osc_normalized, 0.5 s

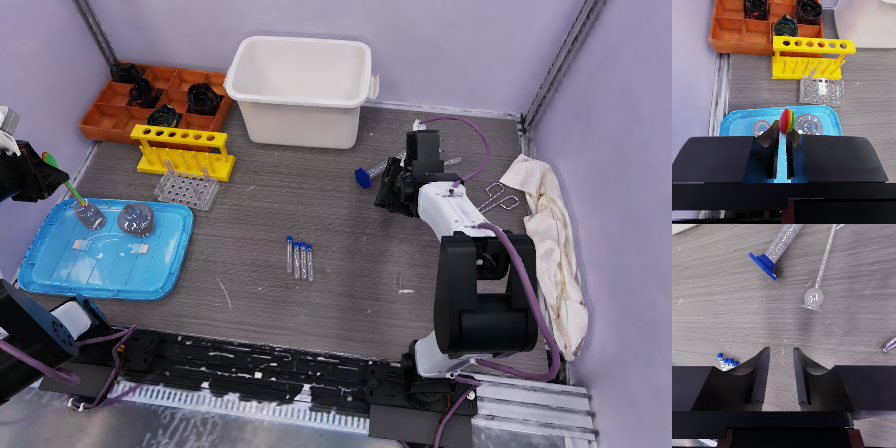R 351 -208 100, 59 26 -76, -2 -94 -33, 30. L 256 411 214, 90 -9 -43, -4 -99 11, 7. Camera -171 -168 828, 53 7 -85, 13 -99 0

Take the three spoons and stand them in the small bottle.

[0.165, -0.399, -0.047, -0.113, 0.096, -0.344, 0.30, 0.039, 0.110, -0.169, 0.059, -0.033, 0.040, 1.00]
